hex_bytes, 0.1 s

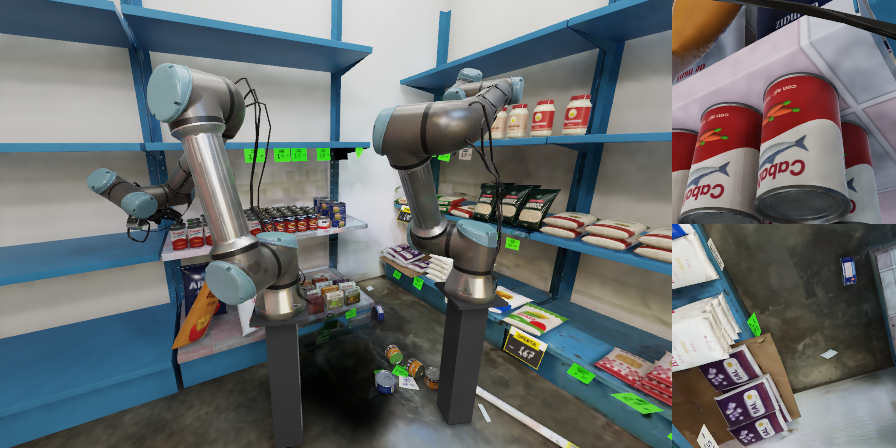R 446 30 1213, -5 86 52, -99 1 -11, 88. L -644 273 1057, 12 61 78, -99 2 13, 88. Camera 794, 0 26 97, 100 1 0

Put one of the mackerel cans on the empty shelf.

80080080080080080000083380B82C84A7E583D000
